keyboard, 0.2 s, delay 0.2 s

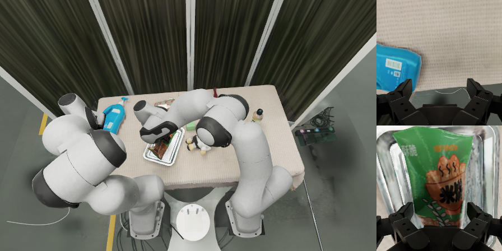R -171 1139 522, 20 97 -10, 89 -22 -41, 85. L -487 997 486, -2 100 0, -1 0 -100, 85. Camera 1168, -1 88 48, 100 1 0

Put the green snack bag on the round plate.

-
